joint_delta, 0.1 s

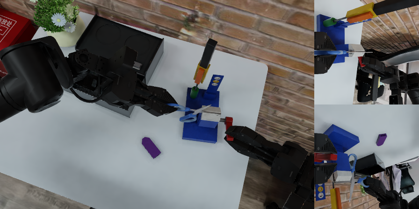R joints -41 -62 65 -87 23 -49 6, 421 -95 102, 23 91 -34, 36 25 90, 19. L joints -25 58 -28 -122 39 39 -44, 417 77 147, 20 -80 -56, -97 -24 0, 9. Camera 174 15 771, 35 14 -93, 38 -93 0

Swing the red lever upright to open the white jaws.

R496491534486277540632498 L500500500500500500500491
